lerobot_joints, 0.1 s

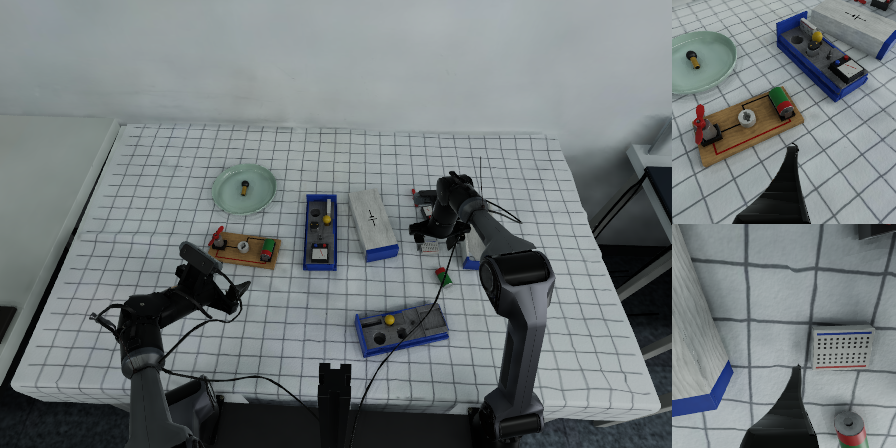R joints 11 121 -95 0 67 8, 411 -210 38, -2 -1 -100, 9 -100 1, 70. L joints 30 50 -26 -59 56 89, 233 247 167, 66 -42 -62, -53 -84 0, 69. Camera -133 21 928, 55 2 -83, 5 -100 1
{"right_j1.pos": 11.1, "right_j2.pos": 121.3, "right_j3.pos": -94.6, "right_j4.pos": 0.3, "right_j5.pos": 67.1, "right_j6.pos": 8.4, "right_grip.pos": 70, "left_j1.pos": 29.8, "left_j2.pos": 49.5, "left_j3.pos": -26.4, "left_j4.pos": -58.9, "left_j5.pos": 56.4, "left_j6.pos": 89.1, "left_grip.pos": 69}

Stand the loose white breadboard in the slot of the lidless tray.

{"right_j1.pos": 10.8, "right_j2.pos": 121.7, "right_j3.pos": -93.0, "right_j4.pos": 1.0, "right_j5.pos": 64.5, "right_j6.pos": 7.7, "right_grip.pos": 70, "left_j1.pos": 29.8, "left_j2.pos": 49.5, "left_j3.pos": -26.4, "left_j4.pos": -58.9, "left_j5.pos": 56.4, "left_j6.pos": 89.1, "left_grip.pos": 70}
